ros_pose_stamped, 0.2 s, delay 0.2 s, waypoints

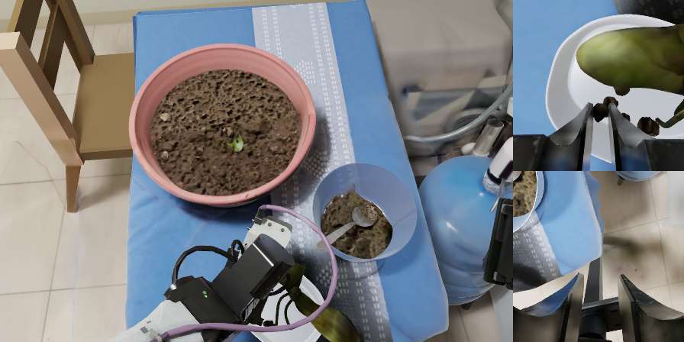R 194 -320 207, 47 -13 -87, -27 -96 0, 31. L 219 14 38, 44 -24 -86, -49 -87 -1, 14. Camera 53 -2 824, 44 -2 -90, -8 -100 -2
right_pose: {position: {x: 0.1935, y: -0.3197, z: 0.2067}, orientation: {x: 0.959, y: -0.134, z: 0.248, w: 0.034}}
right_gripper: {position: 0.0309}
left_pose: {position: {x: 0.2190, y: 0.0141, z: 0.0380}, orientation: {x: 0.934, y: -0.246, z: 0.253, w: 0.059}}
left_gripper: {position: 0.0138}

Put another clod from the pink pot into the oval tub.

right_pose: {position: {x: 0.1933, y: -0.3200, z: 0.2070}, orientation: {x: 0.957, y: -0.140, z: 0.250, w: 0.037}}
right_gripper: {position: 0.0315}
left_pose: {position: {x: 0.2258, y: 0.0068, z: 0.0435}, orientation: {x: 0.932, y: -0.244, z: 0.261, w: 0.069}}
left_gripper: {position: 0.0067}
